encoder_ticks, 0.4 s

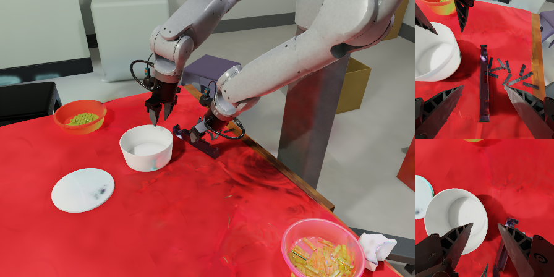R joints -80 -71 61 -65 99 6 -59, 372 -230 92, 16 -11 -98, -86 -50 -9, 47. L joints 66 -89 -7 -43 -20 16 -11, 270 -137 55, 15 -51 -84, -96 -28 0, 81. Camera 682 623 683, -39 -70 -59, -87 49 0
1134,1235,2745,1313,3177,2120,1380,47,2799,1034,1973,1564,1815,2229,1926,81

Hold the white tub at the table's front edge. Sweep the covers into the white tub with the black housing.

1145,1224,2739,1353,3171,2121,1406,32,2799,1004,1976,1629,1816,2200,1919,65
